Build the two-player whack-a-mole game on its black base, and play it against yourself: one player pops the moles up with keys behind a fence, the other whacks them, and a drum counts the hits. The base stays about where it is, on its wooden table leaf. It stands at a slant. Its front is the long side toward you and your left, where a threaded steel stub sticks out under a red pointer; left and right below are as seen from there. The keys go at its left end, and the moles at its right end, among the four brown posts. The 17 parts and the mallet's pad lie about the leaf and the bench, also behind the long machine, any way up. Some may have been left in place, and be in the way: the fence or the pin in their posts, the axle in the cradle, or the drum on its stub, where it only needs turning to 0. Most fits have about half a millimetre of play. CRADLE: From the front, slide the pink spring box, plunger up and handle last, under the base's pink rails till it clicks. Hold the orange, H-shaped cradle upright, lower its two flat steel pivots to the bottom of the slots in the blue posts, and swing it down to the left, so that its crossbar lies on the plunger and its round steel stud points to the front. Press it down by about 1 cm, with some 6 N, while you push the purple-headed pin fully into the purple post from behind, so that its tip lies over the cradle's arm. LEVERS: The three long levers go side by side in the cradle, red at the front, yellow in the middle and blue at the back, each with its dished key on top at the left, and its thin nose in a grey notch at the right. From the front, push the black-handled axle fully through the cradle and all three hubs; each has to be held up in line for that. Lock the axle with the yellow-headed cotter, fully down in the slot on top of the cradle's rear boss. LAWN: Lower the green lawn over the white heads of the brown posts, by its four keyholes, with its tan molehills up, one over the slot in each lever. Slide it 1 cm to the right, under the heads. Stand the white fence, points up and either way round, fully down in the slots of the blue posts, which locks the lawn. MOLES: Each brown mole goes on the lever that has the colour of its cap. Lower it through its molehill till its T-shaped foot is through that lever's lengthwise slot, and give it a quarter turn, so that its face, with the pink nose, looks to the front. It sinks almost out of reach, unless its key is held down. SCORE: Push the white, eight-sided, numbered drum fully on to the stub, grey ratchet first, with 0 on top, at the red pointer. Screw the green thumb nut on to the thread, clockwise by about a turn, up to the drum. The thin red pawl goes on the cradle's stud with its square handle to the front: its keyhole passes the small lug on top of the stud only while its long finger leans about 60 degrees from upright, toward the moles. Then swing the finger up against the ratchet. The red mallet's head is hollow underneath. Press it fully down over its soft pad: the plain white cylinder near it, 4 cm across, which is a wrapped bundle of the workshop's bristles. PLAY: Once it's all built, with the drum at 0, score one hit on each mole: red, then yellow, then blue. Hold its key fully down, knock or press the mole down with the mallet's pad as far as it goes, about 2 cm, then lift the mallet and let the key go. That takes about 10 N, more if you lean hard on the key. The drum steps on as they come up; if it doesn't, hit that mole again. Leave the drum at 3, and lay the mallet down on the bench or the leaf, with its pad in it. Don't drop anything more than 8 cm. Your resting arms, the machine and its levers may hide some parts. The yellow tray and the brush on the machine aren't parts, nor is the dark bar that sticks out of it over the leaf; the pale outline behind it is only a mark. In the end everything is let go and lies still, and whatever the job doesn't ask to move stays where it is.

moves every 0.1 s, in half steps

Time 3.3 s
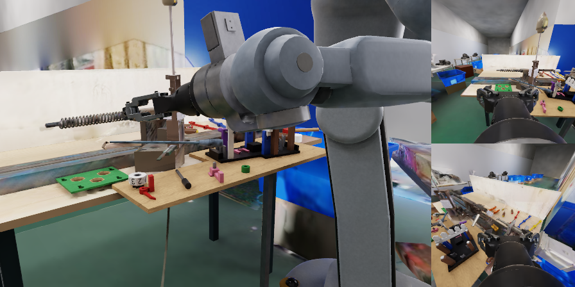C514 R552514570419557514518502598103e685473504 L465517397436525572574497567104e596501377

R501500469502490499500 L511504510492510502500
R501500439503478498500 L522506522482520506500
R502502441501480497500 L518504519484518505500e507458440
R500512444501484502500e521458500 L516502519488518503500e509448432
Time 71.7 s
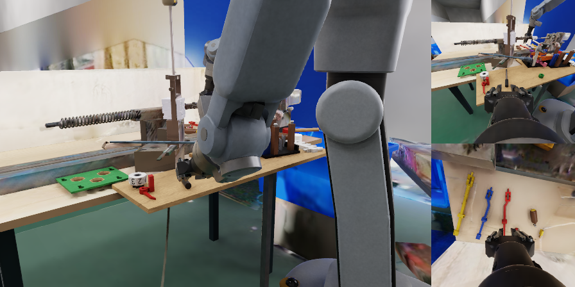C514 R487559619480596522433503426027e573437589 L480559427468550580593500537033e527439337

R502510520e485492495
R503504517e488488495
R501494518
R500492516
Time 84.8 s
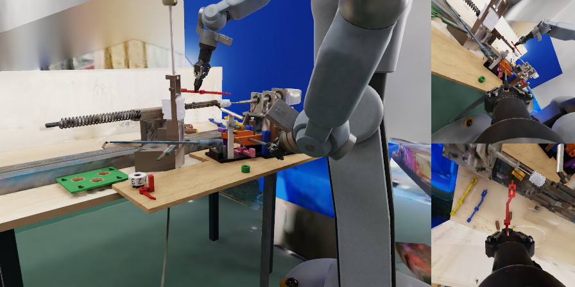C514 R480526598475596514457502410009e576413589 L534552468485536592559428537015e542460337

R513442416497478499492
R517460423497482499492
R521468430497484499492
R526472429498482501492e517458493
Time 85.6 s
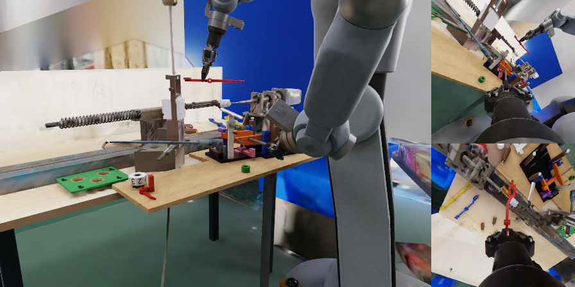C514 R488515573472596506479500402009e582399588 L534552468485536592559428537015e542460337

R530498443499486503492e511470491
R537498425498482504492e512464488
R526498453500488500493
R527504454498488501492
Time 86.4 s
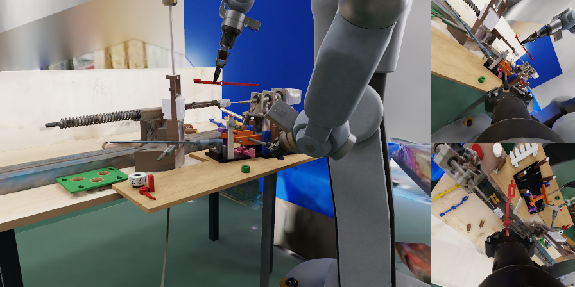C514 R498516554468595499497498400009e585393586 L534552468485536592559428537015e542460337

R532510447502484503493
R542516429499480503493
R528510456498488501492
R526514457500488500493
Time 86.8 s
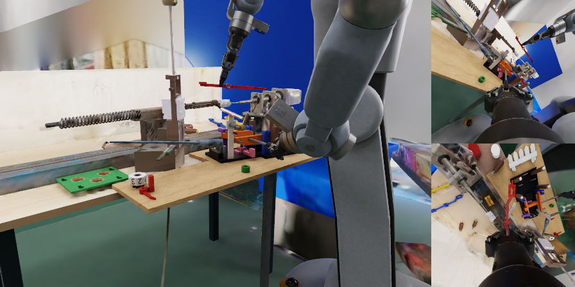C514 R503518545466594496507499400009e585393586 L534552468485536592559428537015e542460337

R529518446501484502492e484498493
R539522428498482501492e480502493
R527514454500488500493
R525516455500488500492
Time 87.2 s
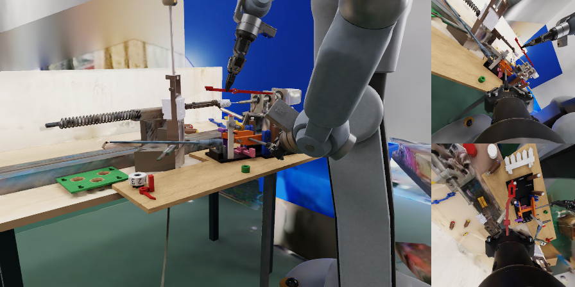C514 R507522536465594493516499401009e583393585 L534552468485536592559428537015e542460337

R525520444502484503493
R537526428501480502493
R523516452500488500493
R518518455498490501493e477520500
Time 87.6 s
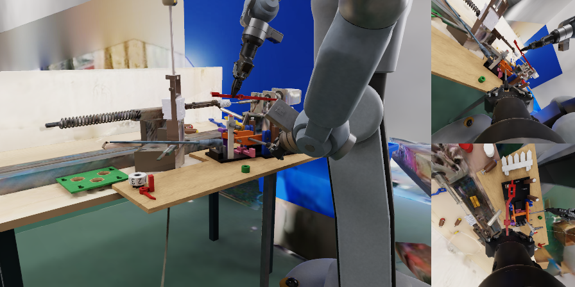C514 R511526526464593491526500403009e577395584 L534552468485536592559428537015e542460337

R516524444499486503493e466526497
R529530427500482500493
R518516452500488500493
R512522454500490500493
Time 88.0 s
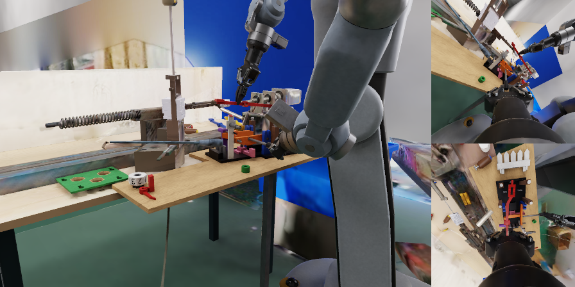C514 R514530516464593488534501406009e570399582 L534552468485536592559428537015e542460337

R507532445501488502493
R515538434501486502492
R509522460500492500493e466530490
R504524467500494500493e469532490
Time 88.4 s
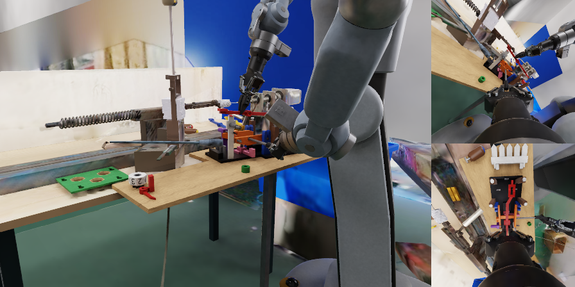C514 R516536507465593486540501408009e561405578 L534552468485536592559428537015e542460337

R496528470
R500530465502496499492
R497524471
R497516479500496500493
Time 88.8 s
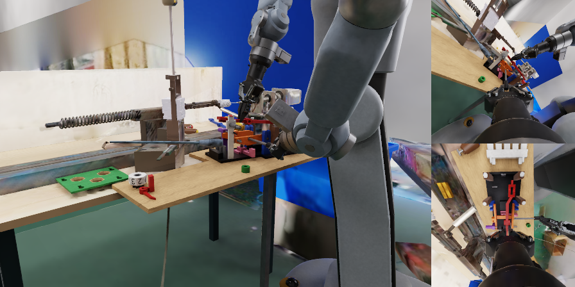C514 R515541502465593486542502409009e554410575 L534552468485536592559428537015e542460337

R498516485
R497514488
R497514488
R497512490
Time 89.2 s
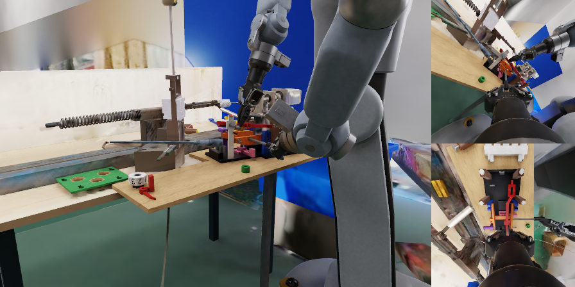C514 R515544500465593486543502410009e552413574 L534552468485536592559428537015e542460337

R498510489
R498510489
R497508490
R496504493e498514501
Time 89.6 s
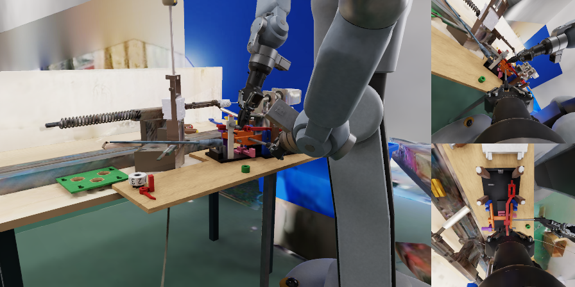C514 R515546499465593486543502410009e550415573 L534552468485536592559428537015e542460337

R497500495e502510503
hold
hold
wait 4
R496508498502498499493
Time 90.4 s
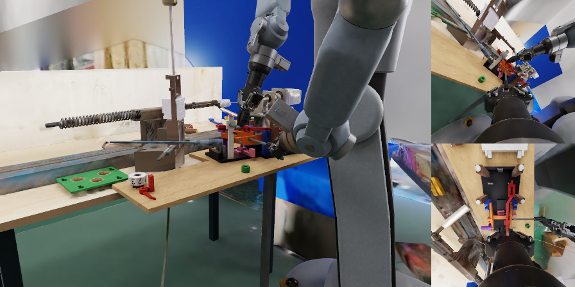C514 R514546499465593486543502410009e550416573 L534552468485536592559428537015e542460337

R494514497
R494518497
R498518497
R501514497e500520504
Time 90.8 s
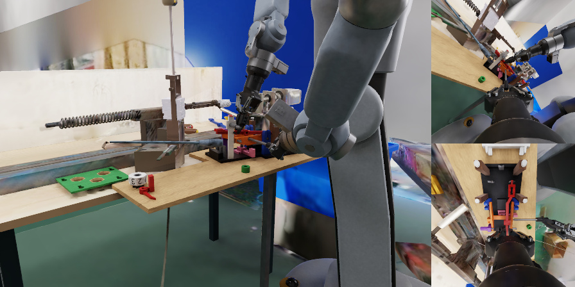C514 R513549498465593486543503410009e549418572 L534552468485536592559428537015e542460337

R502514499e504522507
R500514500
R500514500
R501512497501498502493
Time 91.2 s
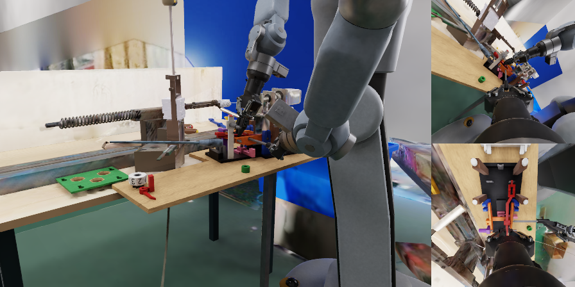C514 R513552498466593486544503410009e549422573 L534552468485536592559428537015e542460337

R501510497
R503506498
Re505508504
Re506506506
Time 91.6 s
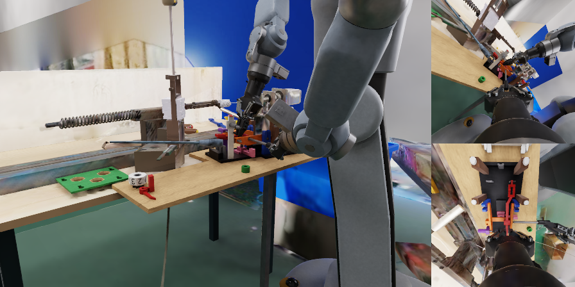C514 R514553498465593486545503411009e549423573 L534552468485536592559428537015e542460337

hold
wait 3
L498500504
L495500507
L493500508501502502490
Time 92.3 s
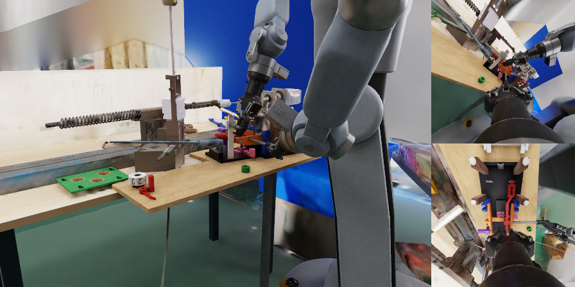C514 R514553498465593486545503411009e549423573 L533552469485536592559428537015e542461337

L493500508
L493500511
L494498513
L494498513
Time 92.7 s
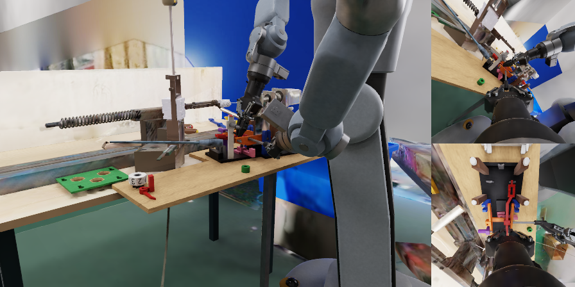C514 R514553498465593486545504411009e549423573 L532552471485535592560429537015e542462338

L494500513
L494500513
L493498511
L495498507
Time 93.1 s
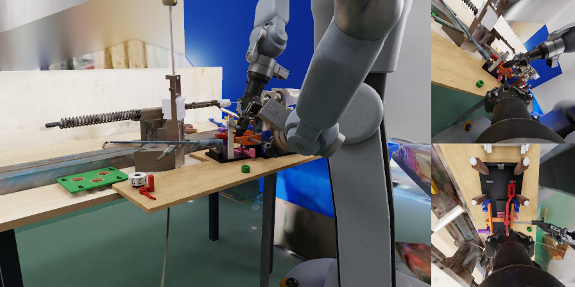C514 R514553498465593486545504411009e549424573 L531552473485535592560429537015e543464338

L498498504
hold
hold
R500500500498500501514
R500500500498500501506
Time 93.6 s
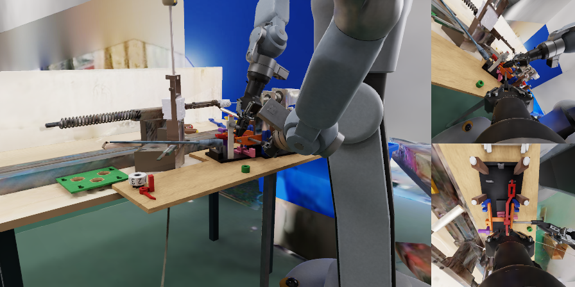C514 R513553498465592486545503411013e549424574 L531552473486535592560429537015e543464338

hold
R504502500
R504502500
R504502500
R504502500
R504502500
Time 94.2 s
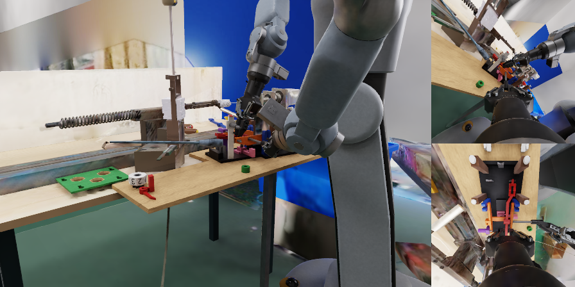C514 R513553497464592485545503411015e550423574 L531552473486535592560429537015e543464338

R513474506 L502500496
R521446513 L505500493
R512456509 L505500493
R502458520500508500500 L504500495
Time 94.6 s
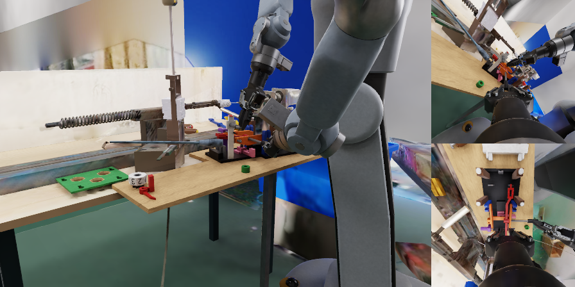C514 R516546499465592485545503411015e553418576 L531552473485535592560429537015e543463338

R496448537502516499500 L503500498
R491452533504512502500 L503502498
R492460537504514502500e540482525 L505502497
R495460551502518499500e553482532 L505502497
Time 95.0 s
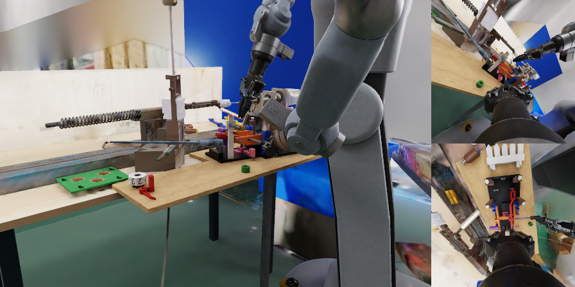C514 R516537507464593491533504406015e561412581 L531552473485535592560429537015e543463338

R489454560503522501500 L505502497
R490470538501514502500 L503502498
R492476542501512502500 L503502498
R492476558502516499500 L503502498
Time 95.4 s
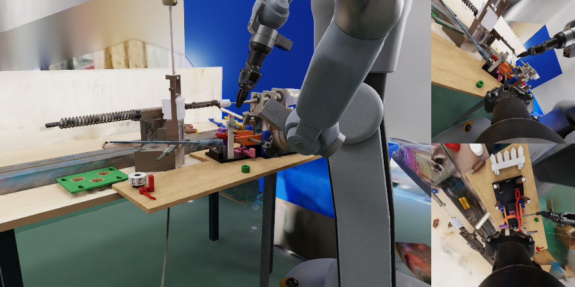C514 R516531516464593496522505403015e570409585 L531552473485535592560429537015e543463338

R488472572502522499500 L503502498
R492482549503514501500 L503502498
R491486552503514501515e540502516 L503500498
R491484563502518499515e549504520 L503500498
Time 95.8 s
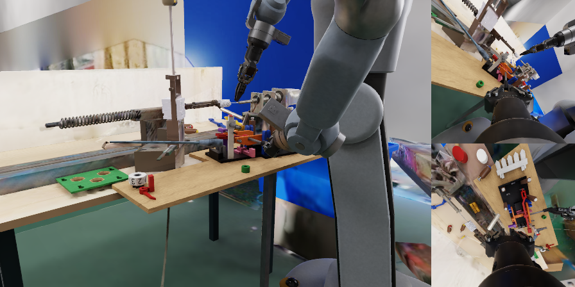C514 R515527527464593501511505401022e579406589 L531552473485535592560429537015e543463338

R484480576502522499511
R485484550503514501500
R489488553503514501500
R494490566502518499500
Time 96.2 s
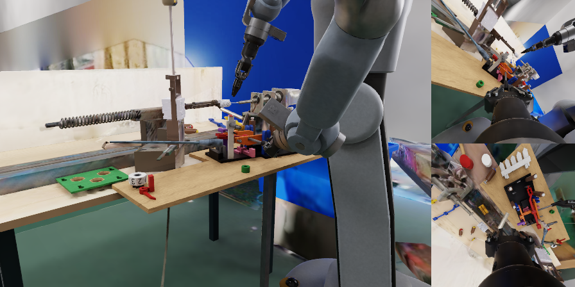C514 R514524538465594506499506400029e586406591 L531552472485535592560429537015e542463338

R490488582502524499500
R490490554502516499500e532510511
R492494553502514499500e532514511
R495494563500518500500
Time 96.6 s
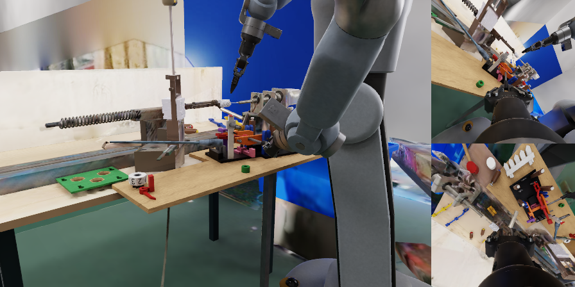C514 R513523549467594510487507401029e593407593 L531552472485535592560429537015e542463338

R494492580500524500500
R495494554502516499500
R496498556502514499500
R499500566502518499500
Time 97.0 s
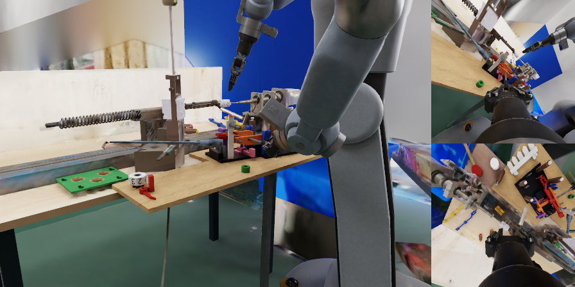C514 R513522560469594514476507403029e599408594 L531552472485535592560429537015e542463338

R497498583500524500500
R497498555500516500500
R500500556500516500500
R503504565501520497500
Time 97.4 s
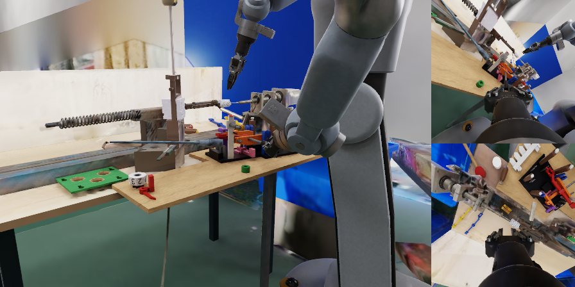C514 R513522571472594518464506407029e603409595 L531552472485535592560429537015e542463338

R503504584501524497500
R501500557502514499500
R504504558500516500500
R508510565500520500500
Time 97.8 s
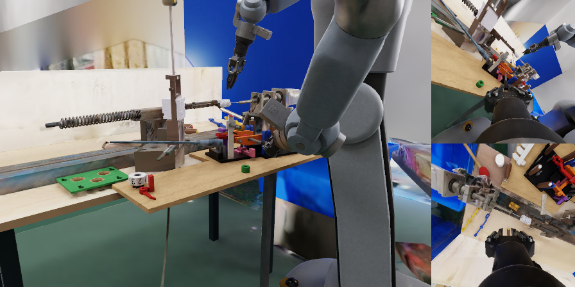C514 R514523583475594521452507412029e605410595 L531552472485535592560429537015e542463338

R508512581499524498500
R507508552499516498500
R507510556502516499500e511514503
R511518563500518500500
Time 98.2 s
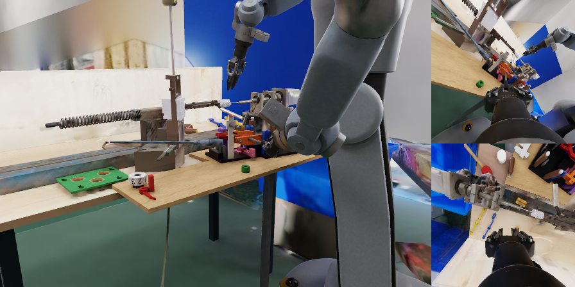C514 R516525594478595523442507419029e607412596 L531552472485535592560429537015e542463338

R511520579500522500500
R505510553500516500500
R507514552500516500500
R510522561499518498500
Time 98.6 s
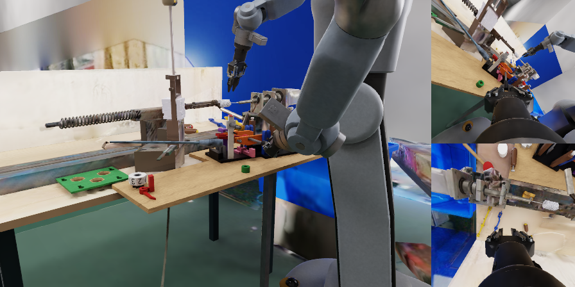C514 R518528604481595525433506426029e608414596 L531552472485535592560429537015e542463338

R514526575499522498500
R510516552500514500500
R508520549500512500500
R508526558500516500500
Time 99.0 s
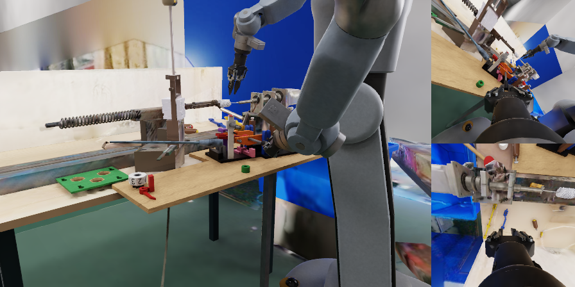C514 R520532615484595526425506434029e607416596 L531552472485535592560429537015e542463338

R513532574500520500500
R507520547500512500500e495518503
R508524549500512500500e492520502
R505530557500514500500
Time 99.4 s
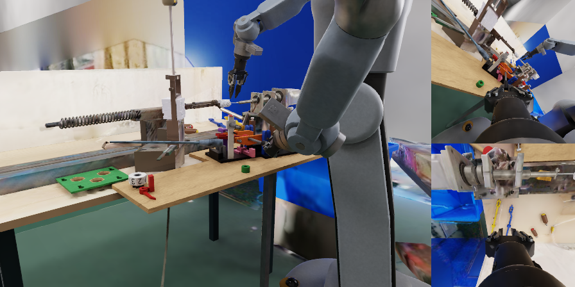C514 R521538624487595527419505442029e605419597 L531552472485535592560429537015e542463338

R509538571500518500500
R503522545500512500500
R506524545500510500500
R501534553501512502500
